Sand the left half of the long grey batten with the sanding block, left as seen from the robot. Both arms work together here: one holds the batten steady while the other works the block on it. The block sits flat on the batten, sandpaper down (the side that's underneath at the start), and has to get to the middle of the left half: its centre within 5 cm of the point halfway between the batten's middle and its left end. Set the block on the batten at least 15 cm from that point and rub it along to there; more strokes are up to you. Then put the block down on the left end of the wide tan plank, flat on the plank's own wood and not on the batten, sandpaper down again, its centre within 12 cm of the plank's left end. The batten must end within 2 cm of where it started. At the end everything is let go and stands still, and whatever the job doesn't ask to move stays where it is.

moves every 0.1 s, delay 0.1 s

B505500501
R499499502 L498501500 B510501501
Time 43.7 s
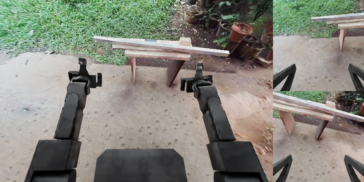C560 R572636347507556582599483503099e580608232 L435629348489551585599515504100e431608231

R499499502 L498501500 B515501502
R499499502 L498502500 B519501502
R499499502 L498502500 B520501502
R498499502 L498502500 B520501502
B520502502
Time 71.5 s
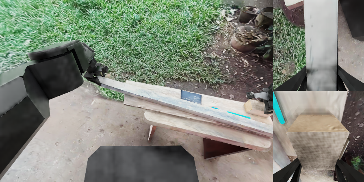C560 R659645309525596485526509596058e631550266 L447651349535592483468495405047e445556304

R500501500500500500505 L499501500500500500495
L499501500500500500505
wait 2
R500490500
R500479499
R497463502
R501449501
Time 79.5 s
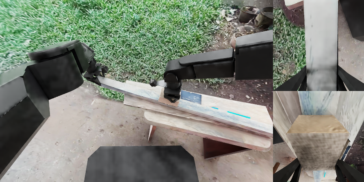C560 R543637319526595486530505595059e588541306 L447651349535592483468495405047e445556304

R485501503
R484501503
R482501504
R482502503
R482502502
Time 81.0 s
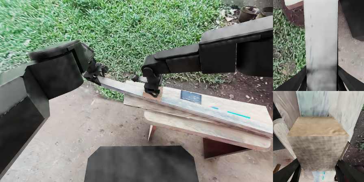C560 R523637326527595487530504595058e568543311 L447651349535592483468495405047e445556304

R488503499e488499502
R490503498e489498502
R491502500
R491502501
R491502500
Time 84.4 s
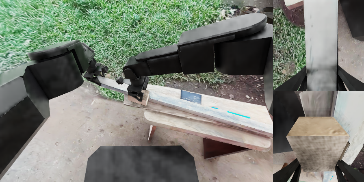C560 R501635316525595481530511595058e553543311 L447651349535592483468495405047e444556304

R477497503503499501500
R486506509
R493512514503501499500
R497514514503501499500
R498507516504501499500
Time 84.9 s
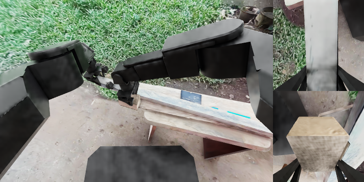C560 R493639313524595480530512595058e545546310 L447651349535592483468495405047e444556304

R501504516504500499500
R502504515504500499500
R502503513504501499500
R503502511504500499500
R504500512504499499500
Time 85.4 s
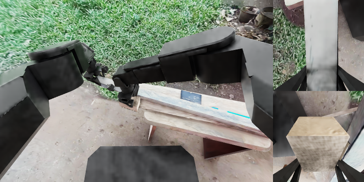C560 R494643314524595480530512595058e543549309 L447651349535592483468495405047e444556304

R504499512504500499500
R506500512504500499500
R507500512504500499500
R506501511503500500500
R505501510503500500500e505502500
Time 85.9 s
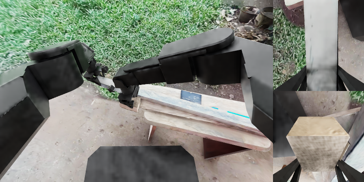C560 R494644313524595481529511595058e543550308 L447651349535592483468495405047e444556304

R505500511503500499500
R505500509
R506500510503502499500
R506500510503502499500
R505500509
R505500508
R505500508
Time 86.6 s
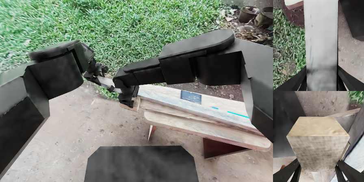C560 R494644314524595483528510595058e544550308 L447651349535592483468495405047e444556304

R505500507
R504500506
R504500506
R503499504
R501499503
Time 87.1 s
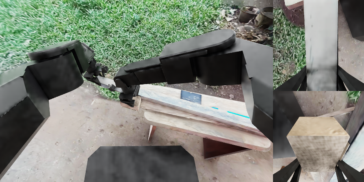C560 R495644315524596483529509595058e544550308 L447651349535592483468495405047e444556304

R501499503
R501499502
R501500502
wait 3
R500500500500499500514 L500500500500500500522
R500500500500499500509 L500501500500500500522
R499500500500500500505 L501501500500500500514
R496499498
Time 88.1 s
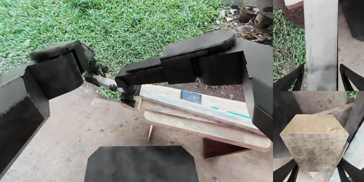C560 R497645316525595484530508595067e545550308 L447651349535592483468495405068e444556304

R495499498
R495499498
R496499498
R498493499 L500497500
R498494500 L500494500
R498487500 L500491500
R499488501 L500488500
R499481502 L500477500
R500474502 L500467500
R498466503500499501513 L502458503502504496500
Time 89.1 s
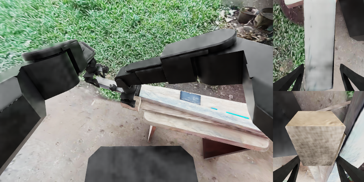C560 R496642316526595485529508595067e545549309 L446648348532593482471491405068e437556302

R499464503499500502513 L504457505503504497500
R499471502500500502513 L511466508503504497500
R498478501500500501506 L510474507503503497500
R499488499 L503486503
R499494500e498490502 L498492503
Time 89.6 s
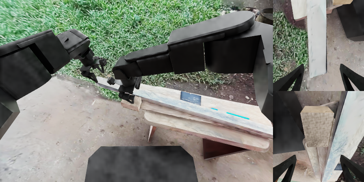C560 R496631317526595485528508596083e548542311 L448637348534592482467493406068e422552299

R500496500e498492502 L496495503
R502496503 L498495503
R500498500 L498495503
R500498499 L497495503
R500498499 L498495503
L498496502
